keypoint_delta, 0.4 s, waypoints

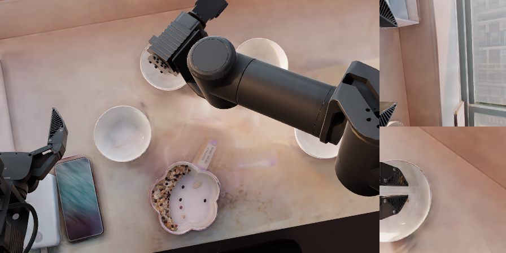R -51 962 359, -16 96 22, 75 27 -61, 15. L -286 786 219, -3 31 95, 100 1 3, 108. Camera 998, 0 98 22, 100 0 0

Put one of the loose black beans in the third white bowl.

R501482499503500498496498503 L500500500500500500500500500
